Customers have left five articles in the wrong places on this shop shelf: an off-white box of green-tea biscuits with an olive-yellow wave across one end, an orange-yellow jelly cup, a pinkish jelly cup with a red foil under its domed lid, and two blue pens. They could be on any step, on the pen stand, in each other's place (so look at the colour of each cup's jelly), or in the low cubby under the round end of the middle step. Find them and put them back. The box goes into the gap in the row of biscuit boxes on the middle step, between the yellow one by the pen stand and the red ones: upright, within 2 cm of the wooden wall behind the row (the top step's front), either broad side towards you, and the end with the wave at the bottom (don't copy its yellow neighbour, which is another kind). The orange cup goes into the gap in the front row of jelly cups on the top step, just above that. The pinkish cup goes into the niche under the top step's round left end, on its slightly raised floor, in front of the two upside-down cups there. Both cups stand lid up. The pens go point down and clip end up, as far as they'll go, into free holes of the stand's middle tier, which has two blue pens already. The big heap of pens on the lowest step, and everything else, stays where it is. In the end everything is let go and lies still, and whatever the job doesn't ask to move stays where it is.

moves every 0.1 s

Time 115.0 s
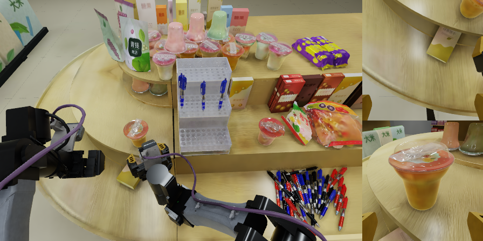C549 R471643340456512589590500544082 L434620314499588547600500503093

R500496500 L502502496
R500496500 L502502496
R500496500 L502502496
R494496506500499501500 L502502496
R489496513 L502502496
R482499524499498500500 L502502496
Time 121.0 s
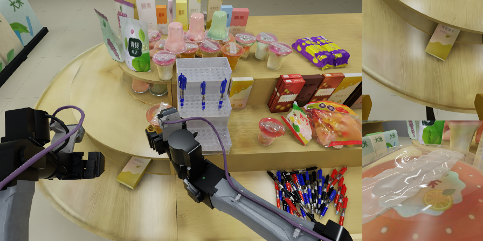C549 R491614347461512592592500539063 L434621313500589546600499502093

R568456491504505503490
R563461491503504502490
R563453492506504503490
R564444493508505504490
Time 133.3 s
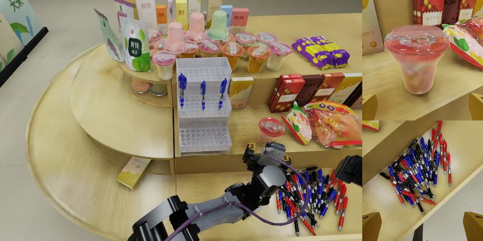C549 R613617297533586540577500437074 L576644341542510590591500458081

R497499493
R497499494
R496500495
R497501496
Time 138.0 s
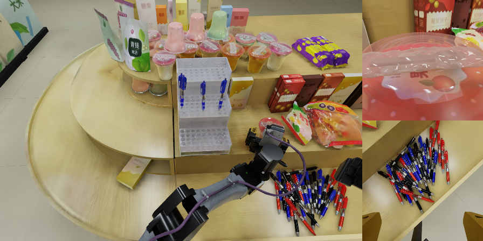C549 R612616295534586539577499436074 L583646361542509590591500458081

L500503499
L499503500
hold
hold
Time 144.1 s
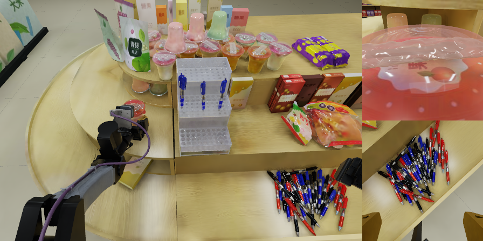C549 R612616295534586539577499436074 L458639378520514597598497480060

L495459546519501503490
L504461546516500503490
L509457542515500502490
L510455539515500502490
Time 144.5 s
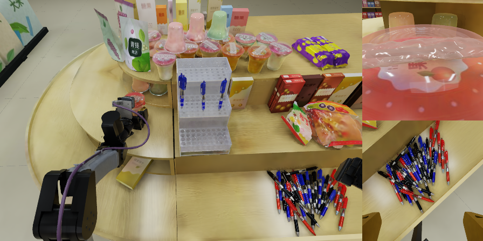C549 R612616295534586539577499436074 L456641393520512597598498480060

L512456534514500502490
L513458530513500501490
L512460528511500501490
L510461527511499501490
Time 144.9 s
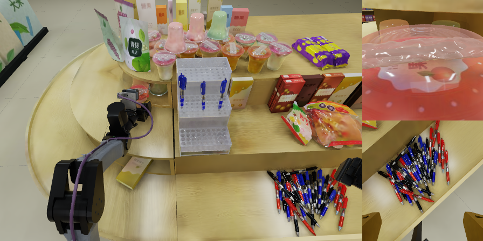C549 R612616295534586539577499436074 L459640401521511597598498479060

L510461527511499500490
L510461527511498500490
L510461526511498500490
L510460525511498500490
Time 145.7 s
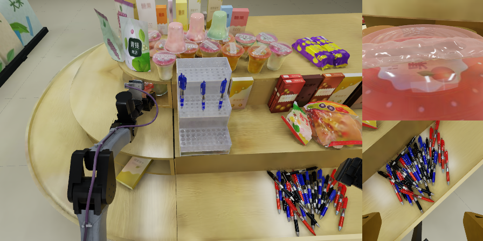C549 R612616295534586539577499436074 L462641416521509597598498479060

L507471506509499500490
L506475505508499500490
L506481504505499500490
L506490504503499500490
L504494503502500502490
L502499502501501503490
L503498502501501503490
L503498502
L505498501
L505498502
L505498502
L505498501
L505498502
L505498502
L505498502
L505498502
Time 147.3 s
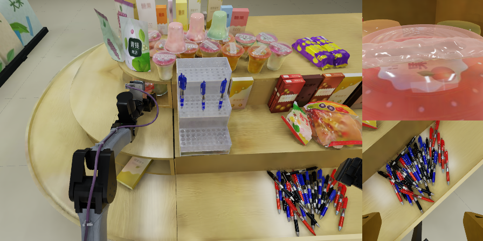C549 R612616295534586539577499436074 L463643417522511597598498479060

L505498501
L503498502
L502498502
L501498502
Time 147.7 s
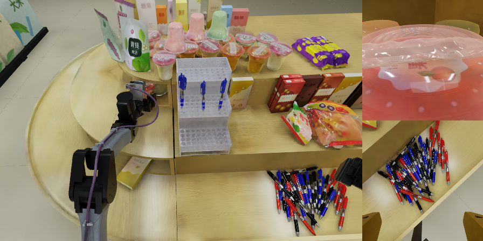C549 R612616295534586539577499436074 L463643417522511597598500478060

L501498502
L501498502
L501498502
L502498502
L501498502
L501498501
L501498501
L501498501
L501499500
L500500500
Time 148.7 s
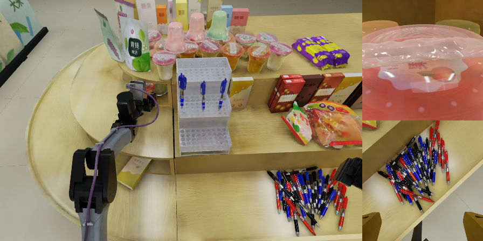C549 R612616295534586539577499436074 L463643417522511597598500478060

L500500500500500500534
L500501500500500500534
L500500500500500500521
hold
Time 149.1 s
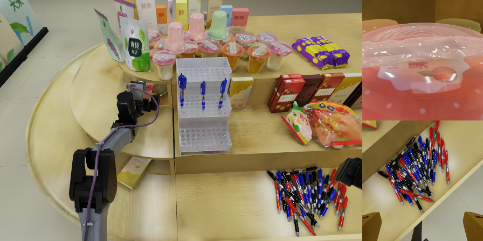C549 R612616295534586539577499436074 L463643417522511597598500478093

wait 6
L499477489506500500500
L498454479511501500500
L496456468510501500500
L495450461511501500500
L495444456512501500500
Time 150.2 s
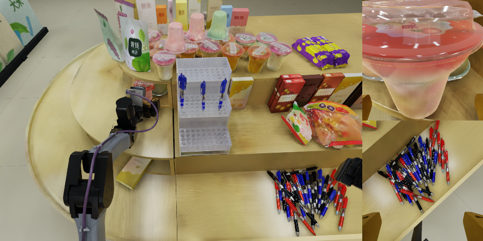C549 R612616295534586539577499436074 L463646410523514596597499477093

L492446454512501501500
L490459444505502502500
L488471435498504503500
L485477422494506505500
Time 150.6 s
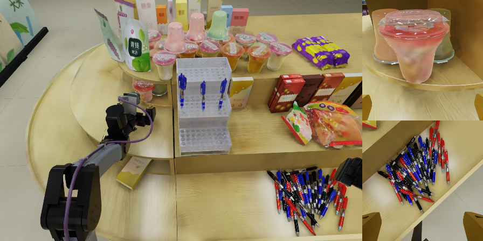C549 R612616295534586539577499436074 L459642393525518595597500475093

L483483414491508507500
L482494409488509508500
L483505409486510508500
L486517412485511508500
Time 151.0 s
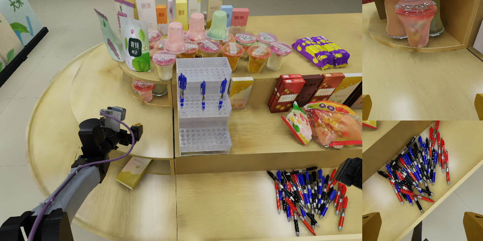C549 R612616295534586539577499436074 L451640367528530591595504469093

L489525415484511507500
L493530422484511506500
L496532428485510505500
L498537432486510505500
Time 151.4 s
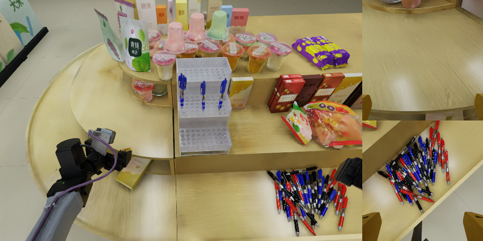C549 R612616295534586539577499436074 L444647346531544584593505462093

L499542433486510505500
L499546437486508504500
L500549440486508503500
L499549454488505504500
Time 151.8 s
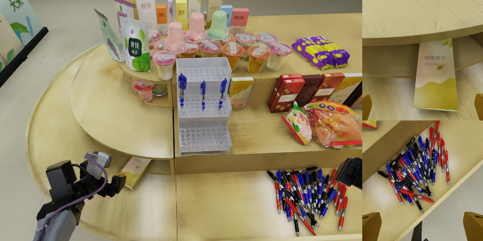C549 R612616295534586539577499436074 L441660331532556576591504458093

L496548466491503505500
L506540483494503503500
L512534496496504500500
L513527506498503500500
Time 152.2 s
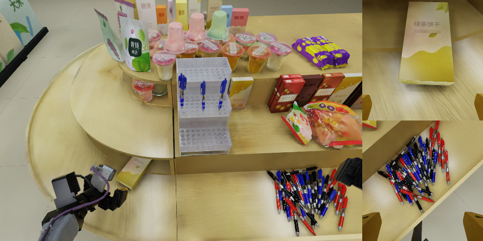C549 R612616295534586539577499436074 L441675324534565568589500455093

L512522510500503500500
L508515507
L505511505501499500500
L503506501
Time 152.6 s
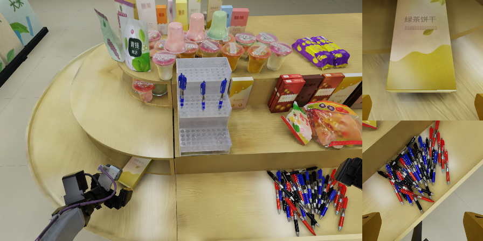C549 R612616295534586539577499436074 L444680327536566566588500452093

L502503499
L502502497
L502503496
L502503495
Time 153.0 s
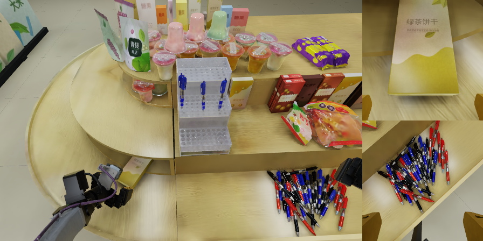C549 R612616295534586539577499436074 L444680328536565567588501452093

L502503495
L503503495
L503503495
L503503495
L503503495
L503503495
L502502496
L501499498
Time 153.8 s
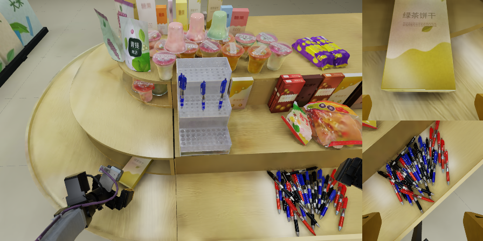C549 R612616295534586539577499436074 L444682326536566566588499453093

L500497500
L500496501
L500496501
L500496500
L500496500
L500496500
L500496500
L500496500
L499493510504501502500
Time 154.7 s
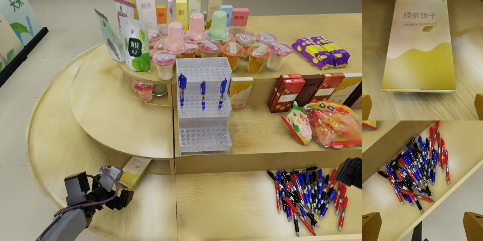C549 R612616295534586539577499436074 L444682326536566566588499453093

L497491520506502502500
L498494524506502502500
L498497527505501502500
L501502526504501501500
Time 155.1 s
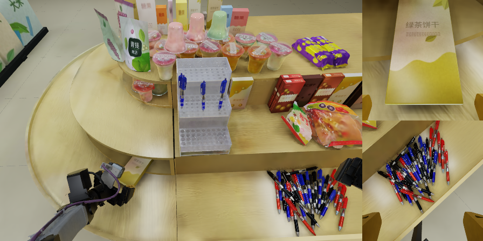C549 R612616295534586539577499436074 L445682330536564568587502451093

L502505525503500501500
L503508523
L503508522502500501500
L502505520
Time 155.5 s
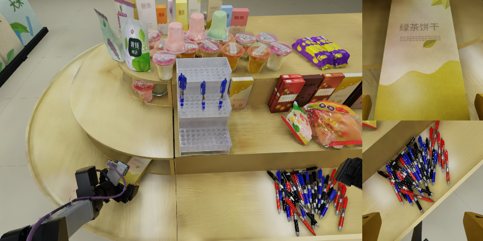C549 R612616295534586539577499436074 L448686334537564567587502450093

L500503517502499500500
L499502511501499500500
L499503506499499500500
L499505503498499500494
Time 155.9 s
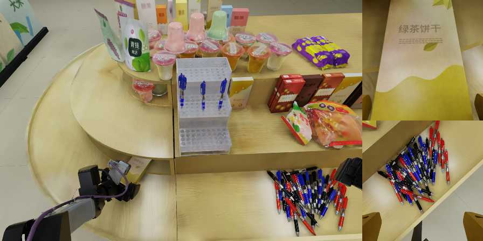C549 R612616295534586539577499436074 L448687335537564567587502451092

L500506501498500499494
L499506501498500499488
L499505501498500499488
L499505501498500499488
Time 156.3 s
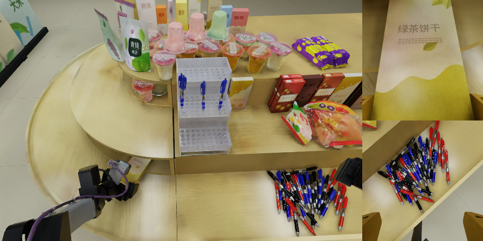C549 R612616295534586539577499436074 L448687335537564567587502451080

L499505501498500499488
L499506501498500499494
L499505501498500499494
L499505501498500499494
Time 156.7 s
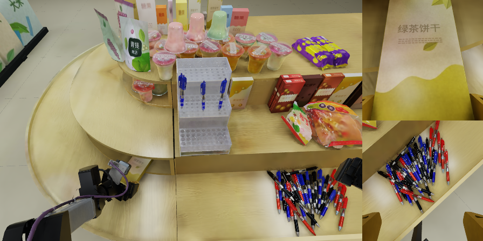C549 R612616295534586539577499436074 L448687335537564567587502451079

L499505501498500499504
L499505501
L499505501
L499505501
L499505501
L500504500
L500504499
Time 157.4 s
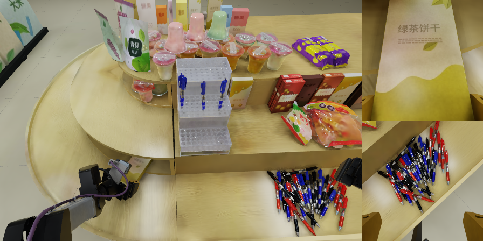C549 R612616295534586539577499436074 L448687336537564567587502450079

L500504498
L500504497
L501492494498502499500
L501480491499505499500
L500479477497505498500
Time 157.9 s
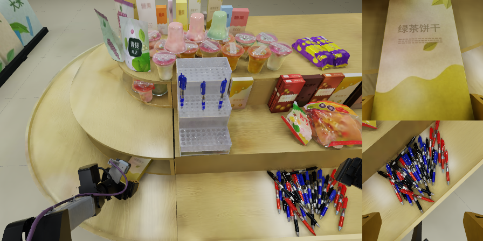C549 R612616295534586539577499436074 L448686335538565566587500450079

L498479464497505498500
L500477458499506498500
L505478453499507498500
L521483450498512497500
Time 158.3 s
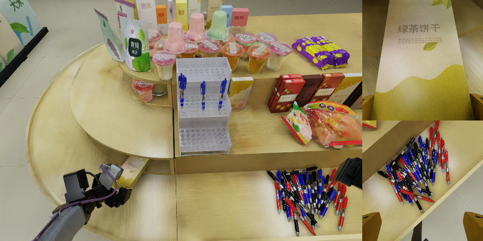C549 R612616295534586539577499436074 L445679326538566565586499450079

L535485449497517497500
L551491450496522497500
L560495451495525497500
L561495461495525497500
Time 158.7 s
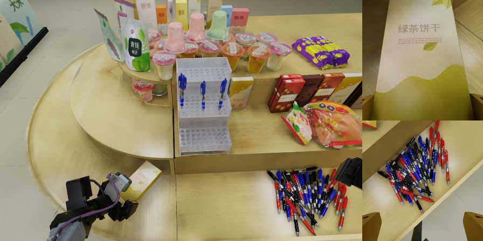C549 R612616295534586539577499436074 L457676314549568555576497435079

L552492472496521499500
L546491485499518499500
L544488495502517499500
L550484503503516499500
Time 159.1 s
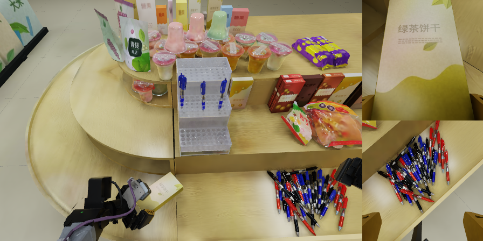C549 R612616295534586539577499436074 L474676307561570538559493419079

L557483510503516499500
L568482516504516499500
L574480521506515498500
L579479524508512497500
